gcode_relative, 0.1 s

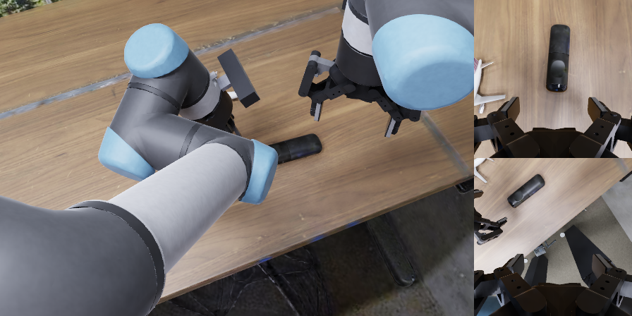R 320 -245 296, -4 1 -100, -65 -76 2, 85. L 481 -152 88, -3 -40 -92, -100 3 2, 85. Camera 2 58 879, 48 -21 -85, -40 -92 0

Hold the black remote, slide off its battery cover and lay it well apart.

T2 G91 G1 X-1.0 Y-4.1 Z-3.4 A-0.3 B-0.1 C-0.7 S85.0
